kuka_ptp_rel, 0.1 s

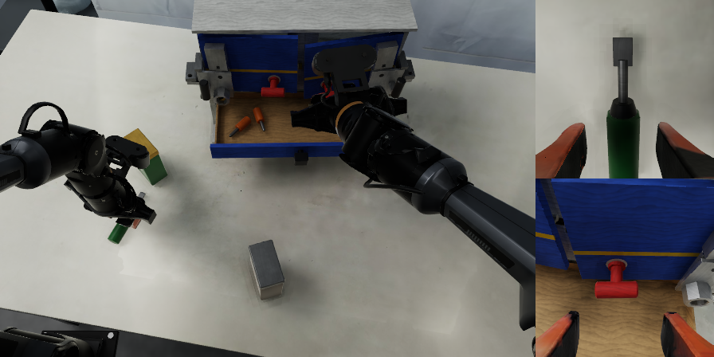R joints 33 102 -73 -47 30 56, 428 -62 201, 76 12 -64, 23 -97 9, 58. L joints -6 94 -44 6 46 8, 251 294 28, -1 1 -100, -26 -97 -1, 45. Camera 6 -3 704, 47 6 -88, 14 -99 1

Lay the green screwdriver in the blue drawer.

R: GRIP(57.9)
L: PTP_REL {A1 0.01, A2 0.05, A3 0.08, A4 0.02, A5 -0.16, A6 -0.02}
L: GRIP(46.1)
